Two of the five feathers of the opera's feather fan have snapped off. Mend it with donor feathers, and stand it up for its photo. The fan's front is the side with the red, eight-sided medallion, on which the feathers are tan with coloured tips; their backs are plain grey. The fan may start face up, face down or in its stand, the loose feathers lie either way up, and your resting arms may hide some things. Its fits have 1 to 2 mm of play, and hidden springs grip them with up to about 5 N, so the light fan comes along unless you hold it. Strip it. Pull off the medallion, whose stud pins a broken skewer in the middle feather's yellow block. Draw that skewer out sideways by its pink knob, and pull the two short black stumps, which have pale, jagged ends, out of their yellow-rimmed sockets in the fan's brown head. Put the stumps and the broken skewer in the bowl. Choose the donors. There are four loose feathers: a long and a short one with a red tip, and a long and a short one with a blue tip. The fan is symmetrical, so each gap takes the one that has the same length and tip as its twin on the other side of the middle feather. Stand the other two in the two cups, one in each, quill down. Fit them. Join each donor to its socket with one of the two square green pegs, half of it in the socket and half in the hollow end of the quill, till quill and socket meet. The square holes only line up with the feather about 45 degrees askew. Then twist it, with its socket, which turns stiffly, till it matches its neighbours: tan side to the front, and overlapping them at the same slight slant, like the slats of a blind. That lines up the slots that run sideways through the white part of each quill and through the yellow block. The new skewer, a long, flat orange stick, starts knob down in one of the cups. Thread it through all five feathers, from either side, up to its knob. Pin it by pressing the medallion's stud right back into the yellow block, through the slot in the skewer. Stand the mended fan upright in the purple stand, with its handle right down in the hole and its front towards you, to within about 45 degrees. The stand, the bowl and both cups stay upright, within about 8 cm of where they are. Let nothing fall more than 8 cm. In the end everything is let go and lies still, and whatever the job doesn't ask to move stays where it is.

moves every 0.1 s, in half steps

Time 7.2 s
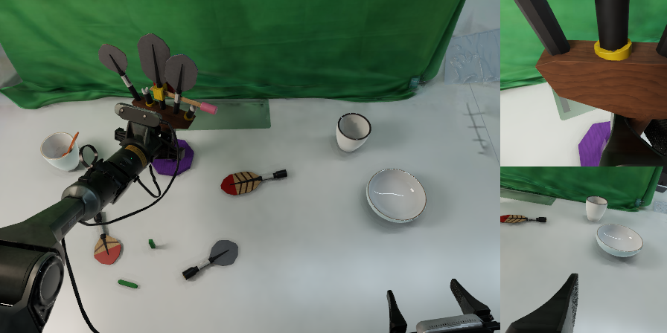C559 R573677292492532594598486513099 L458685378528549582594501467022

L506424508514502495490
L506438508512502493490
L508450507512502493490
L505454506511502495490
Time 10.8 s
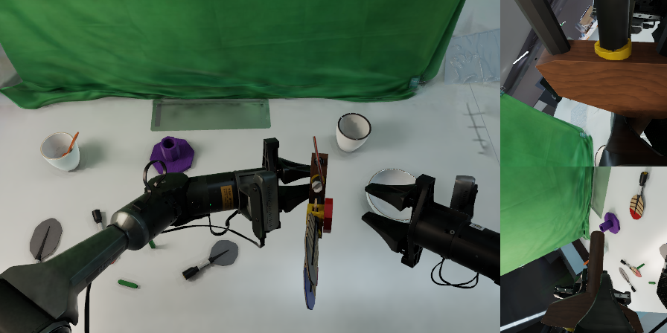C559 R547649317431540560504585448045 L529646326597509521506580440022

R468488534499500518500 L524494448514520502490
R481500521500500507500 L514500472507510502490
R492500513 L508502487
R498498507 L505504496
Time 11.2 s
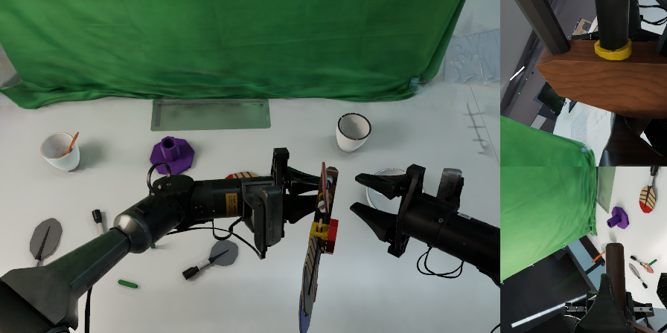C559 R543648321428536560497584446045 L532645319599508513500584446022

R498498504 L503504498
R498498504 L504504499
R498498504 L504504499
L503504500
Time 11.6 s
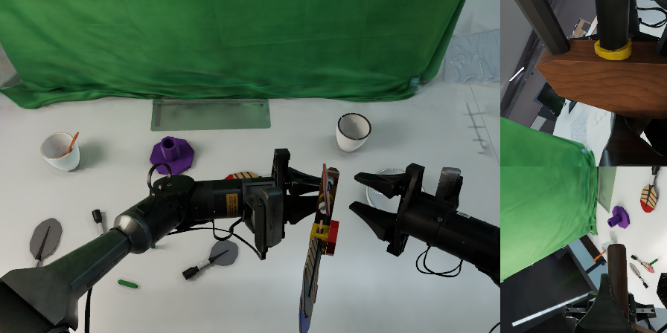C559 R542648322428535560497584446045 L532645319599508512500584446022

L501504502
L500504503
L500504503
hold
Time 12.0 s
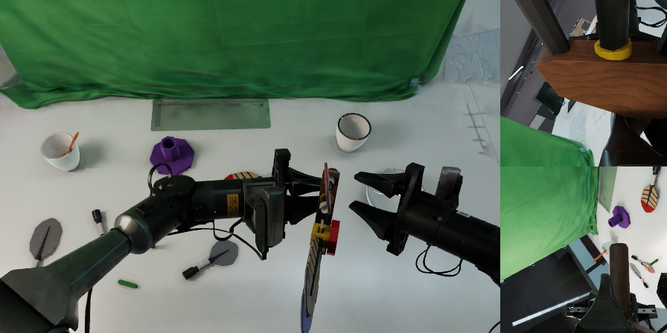C559 R542648322428535560497584446045 L532645319599509512499584445022

hold
hold
R495504506
R489506513498502501500
R481510524
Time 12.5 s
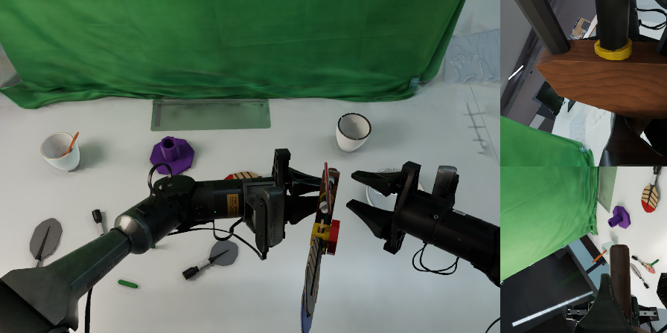C559 R541649323428535560497584446045 L532645319599509513499584445022

R475514533497502502500
R470516537
R468516534
R475512526
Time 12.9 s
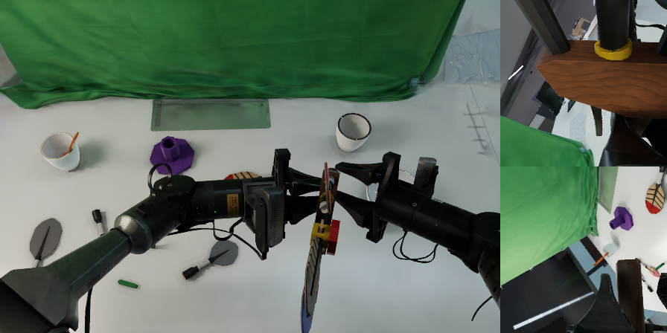C559 R536652329428536559496583445045 L532645319599509513499584445022

R483508517
R492504509
R496500505
hold
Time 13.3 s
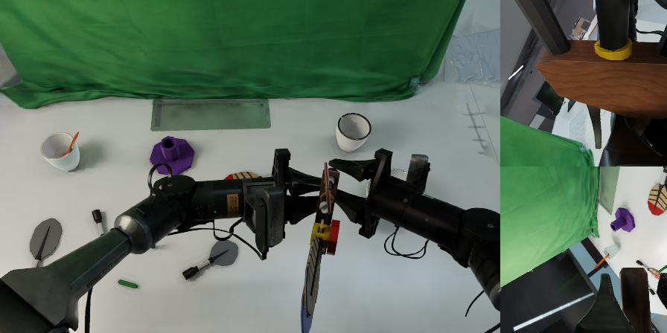C559 R534653331428536560495583445045 L532645319599509513499584445022

hold
hold
hold
R499500498500500500460
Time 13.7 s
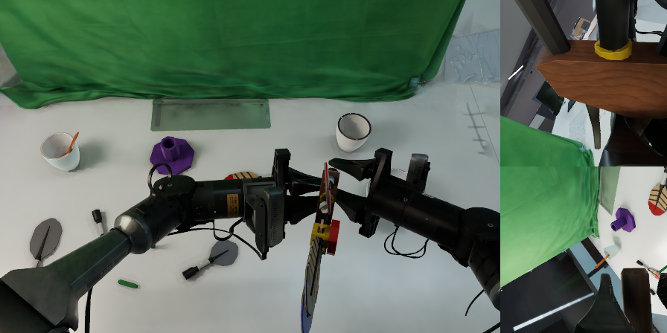C559 R534653331428536560495583445038 L532645319599509513499584445022

R499500498500500500460
R500500497500500500470
R502500499500500500479
R502500499500500500479
R500500497500500500479
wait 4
L500500500500500500520
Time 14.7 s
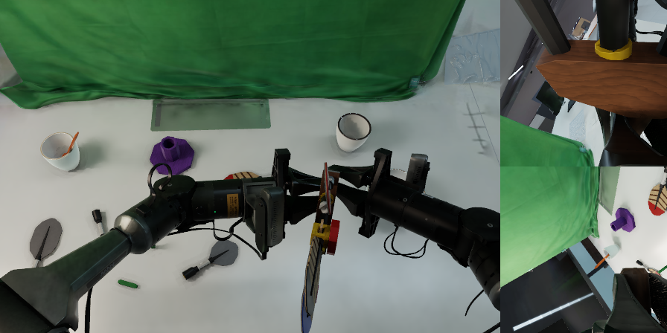C559 R534653331428536560496583445022 L532645319599509513499584445024

L500500500500500500520
L500500500500500500516
R498494501
R500494503
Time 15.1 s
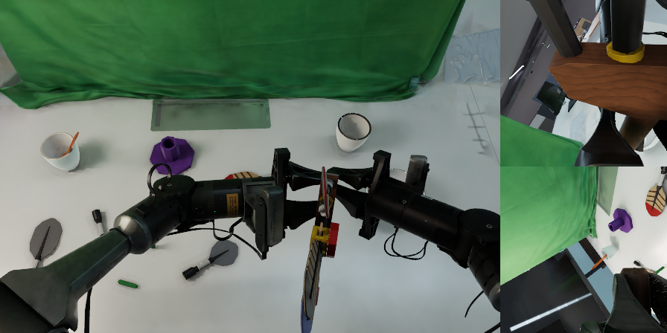C559 R534654330428536559497583445022 L532645319599509513500583445041

R500494503
R500494503
R500494503
R500494503
R498494501 L494502499
R498496501 L484502499
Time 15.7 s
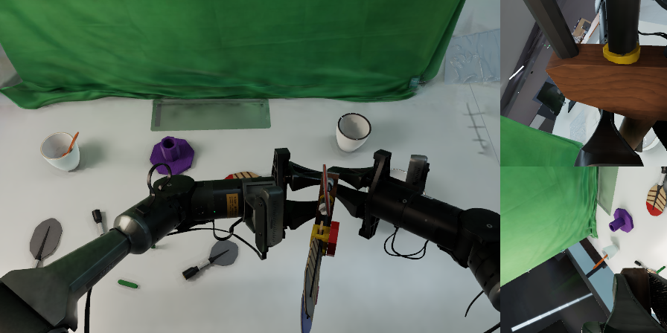C559 R534653330428536559496583445022 L532644319599508513500583445041

L469502498
L455502496
L442498495
L435498496
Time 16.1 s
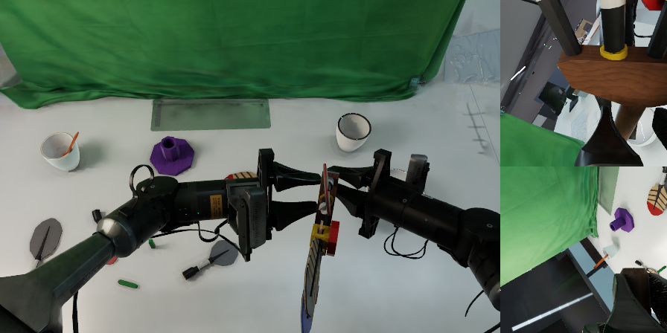C559 R534653330428536560496583445022 L525643318599507512501583445041

R493506498504494492490 L436482515500494503500
R484514495508486484490 L440466534498488504500
R465530486518470470490 L447458546498486504500
R451546481525458457490 L449452549501484504500
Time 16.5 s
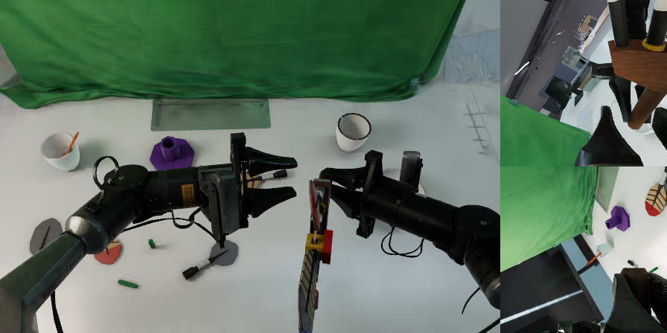C559 R531655329426539555508586450022 L516636322598507517504583444041

R437562472535442447490 L456458545501484504500
R431570466542432439490 L462466540501486504500
R430576459548424437490 L469478535501486504500
R432576455551420441490 L475486531501488504500
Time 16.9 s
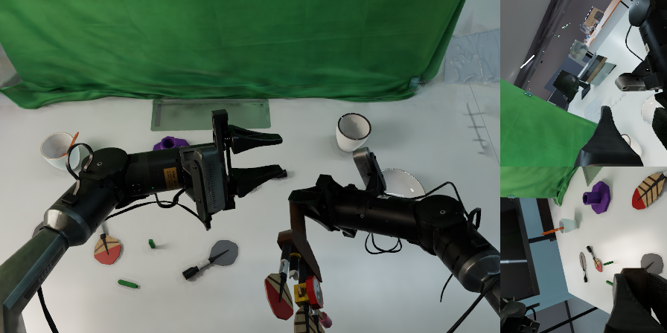C559 R519665324423552536549585483022 L511629326597507522507583445041

R437576452553416444490 L482496523501490504500
R442576451554414448490 L489502518501492504500
R447574447555412453490 L491506514501494504500
R451574447554410455490 L492506516501494504500
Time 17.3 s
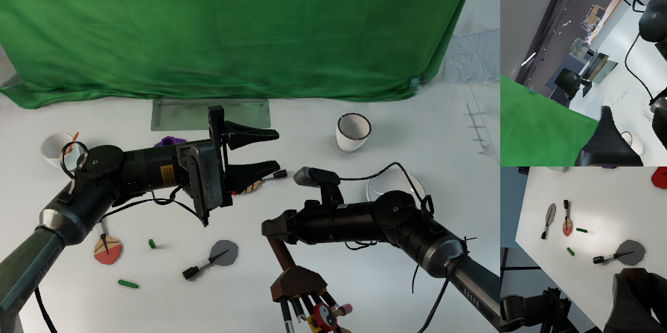C559 R508676315426565516566567535022 L510628327597507523508583445041

R455574446555408460490 L492506516501494504500
R460574445556406461490 L491504514501494504500
R464572444555404467490 L494504512
R467570445555404470490 L496504508
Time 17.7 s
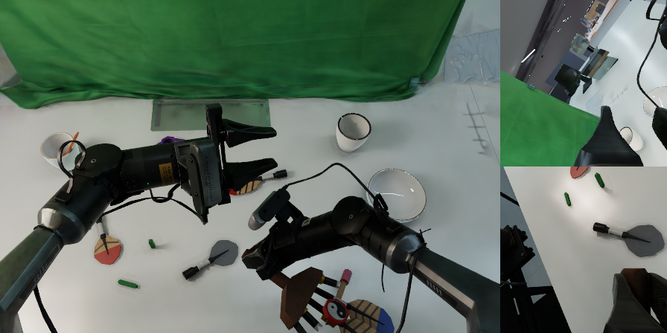C559 R501686306434576500544538581022 L509629329596509526507583445041

R470570445554402473490 L498502504
R473570446553400474490
R479572451549404479490
R482572456546408481490
